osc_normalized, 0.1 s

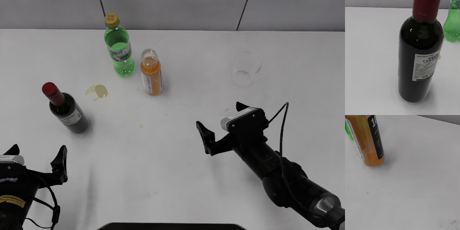R 349 -93 168, 75 46 -48, 48 -87 -8, 99. L 258 303 175, 88 -2 -48, 0 -100 3, 99. Camera 92 10 858, 35 1 -94, 2 -100 0

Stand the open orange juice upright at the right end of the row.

[0.059, 0.072, -0.029, -0.002, -0.012, 0.018, -1.00, 0.039, -0.015, -0.019, -0.002, -0.007, 0.005, -1.00]
